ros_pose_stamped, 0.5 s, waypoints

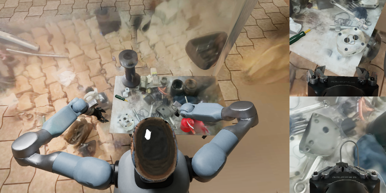R 508 -257 78, 42 4 -91, 67 -68 29, 1. L 455 289 185, 14 -40 -91, -94 -34 0, 79. Camera -104 27 1370, 51 -2 -86, -7 -100 -2
right_pose: {position: {x: 0.5078, y: -0.2572, z: 0.0777}, orientation: {x: 0.893, y: 0.394, z: 0.206, w: 0.070}}
right_gripper: {position: 0.0014}
left_pose: {position: {x: 0.4555, y: 0.2888, z: 0.1848}, orientation: {x: 0.798, y: -0.563, z: 0.175, w: 0.124}}
left_gripper: {position: 0.0787}

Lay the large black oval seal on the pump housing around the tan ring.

right_pose: {position: {x: 0.4834, y: -0.1073, z: 0.1084}, orientation: {x: 0.748, y: 0.622, z: 0.222, w: 0.060}}
right_gripper: {position: 0.0000}
left_pose: {position: {x: 0.4557, y: 0.2889, z: 0.1847}, orientation: {x: 0.798, y: -0.562, z: 0.176, w: 0.124}}
left_gripper: {position: 0.0802}
